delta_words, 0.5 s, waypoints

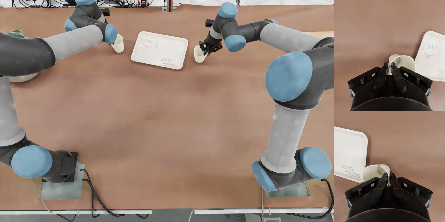R 206 926 687, -14 99 1, 99 14 1, 6. L -330 931 771, 14 99 0, 99 -14 1, 6. Camera 998, -1 94 35, 100 1 0

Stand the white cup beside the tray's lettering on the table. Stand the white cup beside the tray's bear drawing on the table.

R right 6 up 25 near 2 tipnear 1 open 56 L left 5 up 31 near 1 tipaway 0 open 55
